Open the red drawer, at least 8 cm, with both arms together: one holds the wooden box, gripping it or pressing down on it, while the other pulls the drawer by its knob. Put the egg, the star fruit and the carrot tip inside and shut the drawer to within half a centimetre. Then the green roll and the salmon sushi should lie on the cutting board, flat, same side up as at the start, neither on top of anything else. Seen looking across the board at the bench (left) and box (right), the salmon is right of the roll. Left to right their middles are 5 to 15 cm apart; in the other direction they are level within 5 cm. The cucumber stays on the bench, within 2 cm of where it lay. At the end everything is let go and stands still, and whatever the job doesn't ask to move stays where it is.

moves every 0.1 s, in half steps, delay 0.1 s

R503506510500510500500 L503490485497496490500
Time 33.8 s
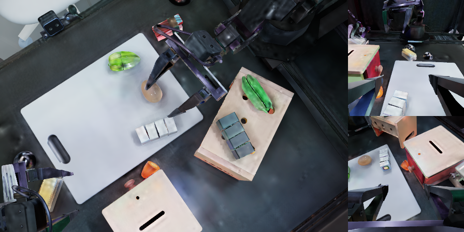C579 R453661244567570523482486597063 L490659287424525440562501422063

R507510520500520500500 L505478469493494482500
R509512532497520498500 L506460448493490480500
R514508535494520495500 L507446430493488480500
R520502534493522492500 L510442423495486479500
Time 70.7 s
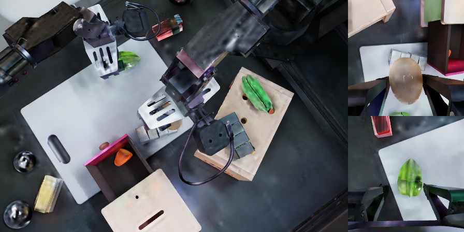C579 R465688322520598507472498596060 L494666279483597483581524553038

R509540492 L459488455
R508532489496502505496 L457488454498498506490
R505528489 L450490446
R504526491 L439490438
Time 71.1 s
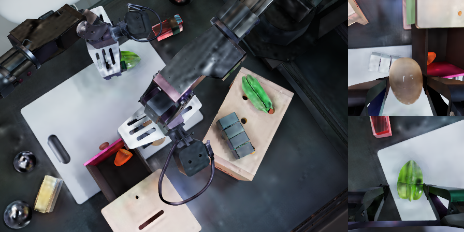C579 R466690322520598508472498596059 L487667272482597483581524554038

R504526491 L457486454
R505526489498502503478 L459490455499500504490
R500524493498500503478 L449494448500500507490
R498516496499500502488 L441496439500500507490
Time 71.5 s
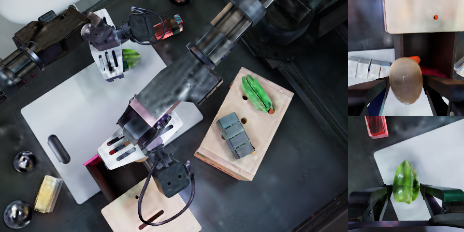C579 R467691321520598507473499596044 L478668265481597484580524554038

R495514496 L458490456498500506490
R495502496 L463508466496500505490
R491494496 L463526466496500505490
R494488495499500502507 L465526470496500505490
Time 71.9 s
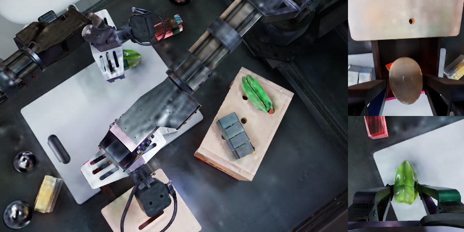C579 R467692321520598507473498596039 L471672258480597485580525554038

R492468494 L473536483496500505490
R492450494 L479546495496500505490
R494446498 L484536498496500505490
R499418504 L487536508
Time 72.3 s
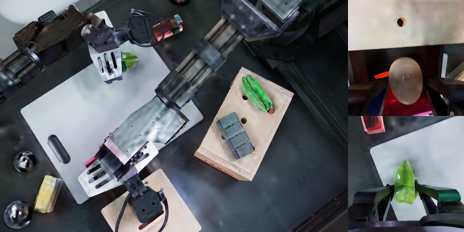C579 R466691319517599504473501596038 L468682254480597484580526554038

R500394507504500495500 L486534512
R500410507505500494500 L486518512
R501436508506498495500 L490500507
R500456510506498495500 L492488504498500503514
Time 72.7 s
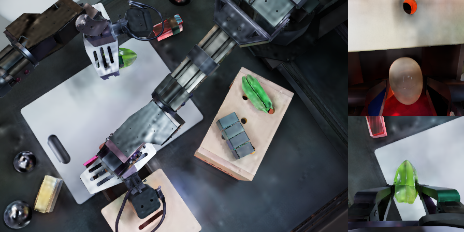C579 R465682319516599503473501596038 L466689255479597484580526554038

R500460510506498495500 L495486504498500503509
R500462510506498495500 L498488503499500502505
R501462508506498495500 L495486504
R502470507504500495500 L495486504
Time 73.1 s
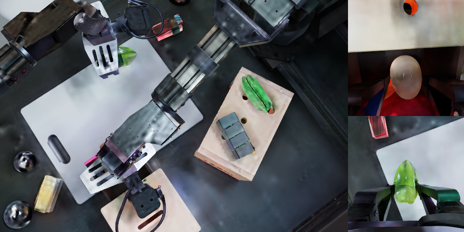C579 R466680319517598505473500596038 L466689255479596484579526555043

R499482504 L495486504
R498492503 L495466504498502503505
R500496500 L498446503498502503505
L499422502498500503505
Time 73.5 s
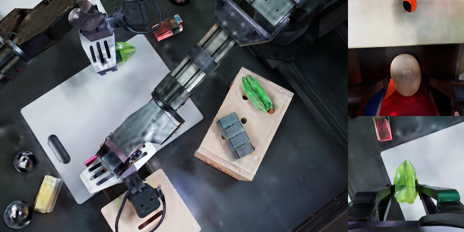C579 R465678320518598506472499596038 L466688256479597484580526555045

L500406497
L499396492
L509402482489514502500
L520410473482528501500
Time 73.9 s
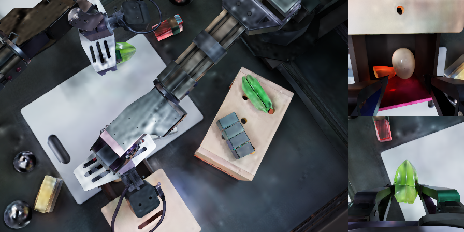C579 R465677320519598506473500596038 L467674257480597485582525551048

L528430466479536502500
L532448459479536502500
L538464458479534502500
L540476460478534499500
